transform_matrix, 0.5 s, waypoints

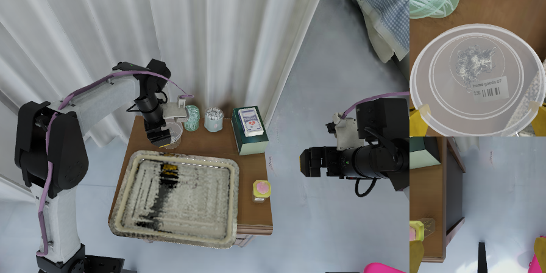R 270 -284 196, 41 4 -91, 10 -100 -1, 94. L 409 161 75, 5 -12 -99, -94 -35 -1, 84. Camera 5 -13 697, 53 5 -85, 9 -100 0
right matrix: 0.908 0.095 0.407 0.270 0.085 -0.995 0.044 -0.284 0.410 -0.005 -0.912 0.196; gripper: 0.094
left matrix: 0.349 -0.936 0.054 0.409 -0.928 -0.353 -0.119 0.161 0.130 -0.008 -0.991 0.075; gripper: 0.084

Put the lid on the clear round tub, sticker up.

right matrix: 0.908 0.095 0.407 0.270 0.085 -0.995 0.044 -0.284 0.409 -0.005 -0.912 0.195
left matrix: 0.351 -0.935 0.049 0.410 -0.928 -0.354 -0.116 0.162 0.126 -0.005 -0.992 0.061; gripper: 0.079
